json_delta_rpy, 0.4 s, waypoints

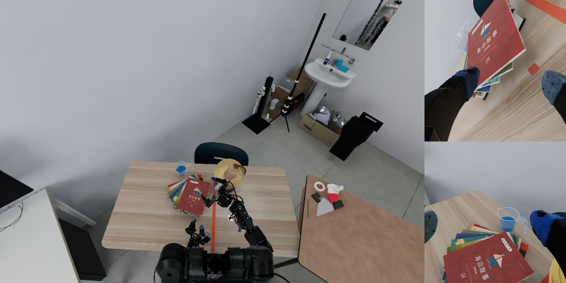R 352 42 334, 63 78 -5, 78 -63 2, 93. L 219 87 103, 96 -14 -25, -28 -55 -78, 62. Camera -71 34 1253, 62 -2 -79, 1 -100 3

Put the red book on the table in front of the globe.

{"left": {"position": {"x": 9.7, "y": -15.4, "z": 6.0}, "rotation": {"roll": 16.5, "pitch": -0.9, "yaw": 3.7}, "grip": 0.60}}
